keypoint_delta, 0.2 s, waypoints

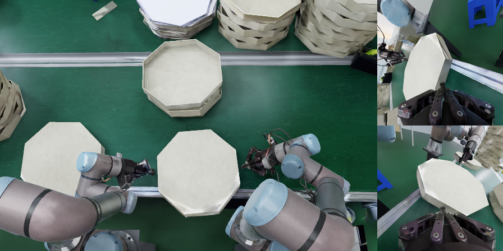R 207 1289 337, -68 73 -7, -42 -32 85, 0. L -184 1287 311, 68 73 6, -67 65 -35, 0. Camera 1334, -2 93 38, 100 2 0

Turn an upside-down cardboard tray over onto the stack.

R498505499501501498497498505 L502505500503496502497502498
